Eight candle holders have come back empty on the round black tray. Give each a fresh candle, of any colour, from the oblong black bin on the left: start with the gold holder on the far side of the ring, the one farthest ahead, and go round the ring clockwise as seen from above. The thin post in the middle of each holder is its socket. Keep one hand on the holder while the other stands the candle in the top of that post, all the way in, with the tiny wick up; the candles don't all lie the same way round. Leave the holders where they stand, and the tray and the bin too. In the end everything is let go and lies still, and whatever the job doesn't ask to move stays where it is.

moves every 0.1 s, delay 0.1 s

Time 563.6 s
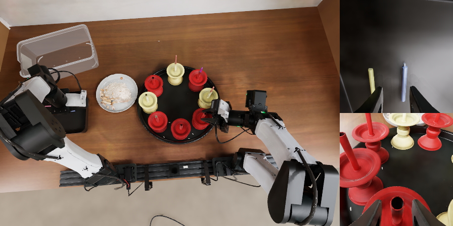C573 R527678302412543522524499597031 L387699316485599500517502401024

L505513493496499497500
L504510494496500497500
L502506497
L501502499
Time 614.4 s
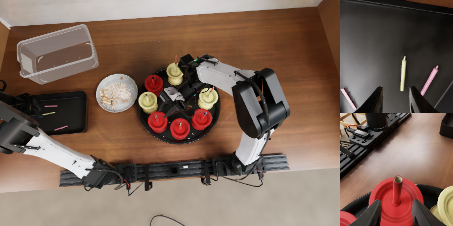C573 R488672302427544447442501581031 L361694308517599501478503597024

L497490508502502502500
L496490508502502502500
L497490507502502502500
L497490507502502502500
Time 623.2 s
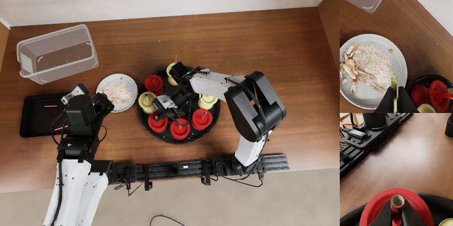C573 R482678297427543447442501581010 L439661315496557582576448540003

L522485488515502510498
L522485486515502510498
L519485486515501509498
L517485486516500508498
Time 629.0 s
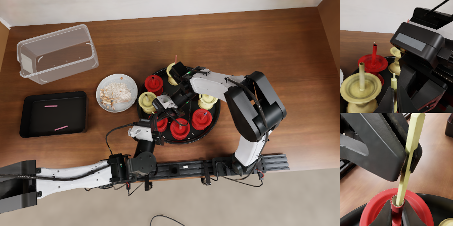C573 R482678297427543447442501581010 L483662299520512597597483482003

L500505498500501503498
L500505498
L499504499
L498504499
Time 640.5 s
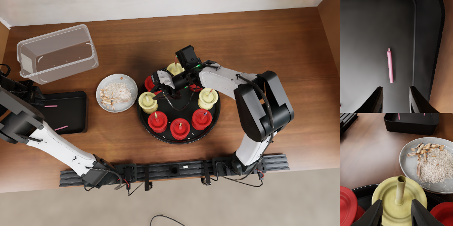C573 R479673320414544475473502596029 L362691320516599501498499600023

L499501499
hold
hold
hold
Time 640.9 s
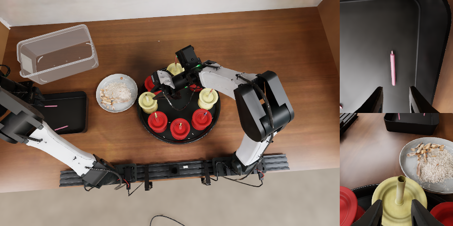C573 R479673320414544475473502596029 L362692320516599500498500600023

hold
R493503500 L500509499
R488505499 L500516499499500501500
R486508498 L501521497
R487512494495500498500 L504523495
R488515494494501497500 L505521494498499498500
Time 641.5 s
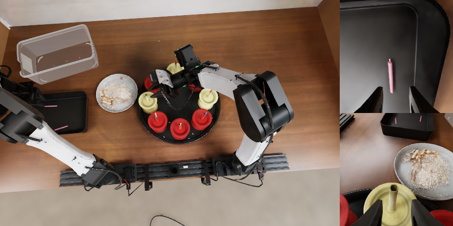C573 R476672322412542477473496596029 L361694320514599500498500600023

R490517495494501496500 L505517495
R491519495494501495500 L505515495
R491520496494501495500 L504515496
R491520497494501496500 L504516495
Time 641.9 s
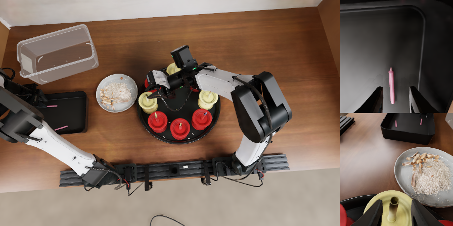C573 R474671321412541477472496596029 L361698320514599500497500600023

R491520497494501496500 L504516495
R494519497494501495500 L505512495
R495518497495501495500 L505509495
R496517497495501496500 L504507496
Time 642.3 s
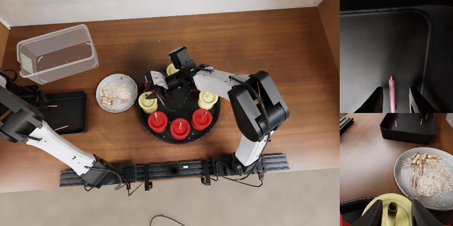C573 R472672321412541476473497596029 L361701320514599500497501600023

R497516497495500496500 L504507496
R497517497495500496500 L504507496
R497517497495500496500 L504507496
R497513498496500496500 L504505497
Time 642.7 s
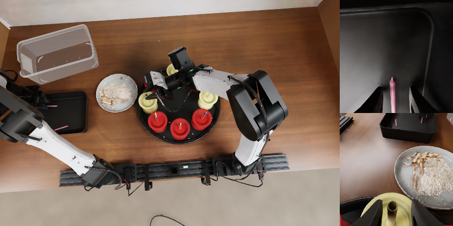C573 R472674320413542476473499596029 L361701319515599499497501600023

R498506499498501498500 L502503498
R498500501 L502502498
R499498502 L502502498
R499498501 L502502498
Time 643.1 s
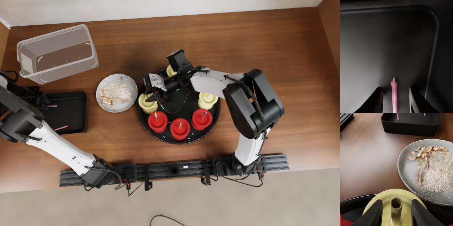C573 R472677320414544475473503596029 L361702319515599499497501600023

R499498501 L502502498
R499498501 L502502498
L502503498
L502503498
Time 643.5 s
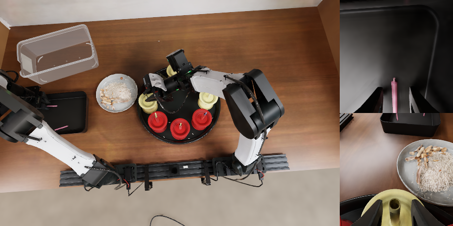C573 R471677320414544475474502596029 L361702319515599499497501600023

R500499500501499500478 L502502498499500500477
R500499500500499500478 L502502498499500500477
R500499500501499500490 L502503497499500499493
L502503497
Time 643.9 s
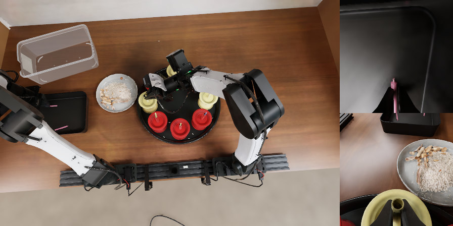C573 R471677320414544475474502596009 L361702320515599500497501600003

L502502497
L503502497
L502503497
L502502497
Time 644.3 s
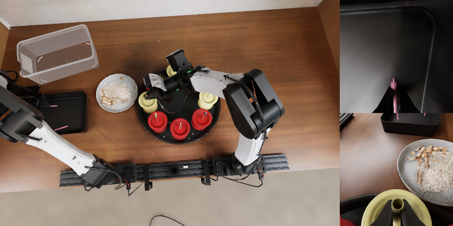C573 R472677320414544475473502596009 L361702320515599500497501600003

L502502497
L502502497
L502502497
L502502497
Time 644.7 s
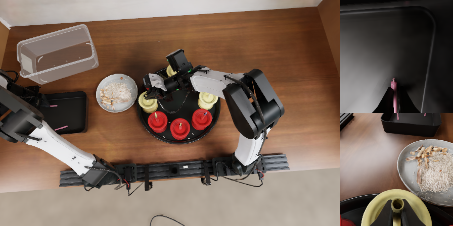C573 R471677320414544475473501596009 L361702320515599500497501600003

L502502497
L502502497
L504482498504504501497
L506461498509508503497
L510448500514513505497
L511437506520517508497
L516436509524519509497
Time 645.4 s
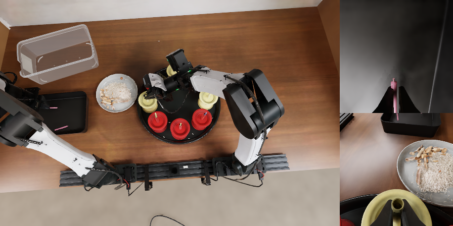C573 R471677320414544475473501596009 L364696316514599503502497600003

L521442509524520508497
L525448508524521507497
L526449508524521506497
L527449508524521506497
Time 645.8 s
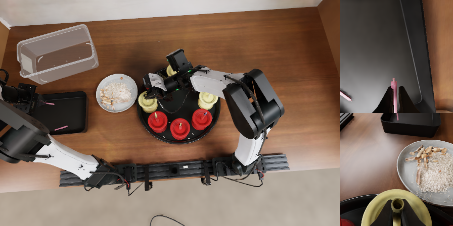C573 R471677320414544475473501596009 L370681317507598521520478596003

L527448509525521507497
L531454509525522508497
L536460508525522508497
L542469506524522507497
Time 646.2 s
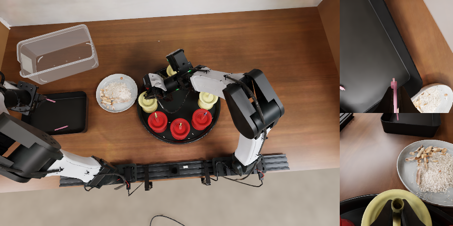C573 R471677320414544475473501596009 L378671317505592539537462584003

L547474506524522507497
L550476507524523507497
L552476507524523507497
L553476508525524507497
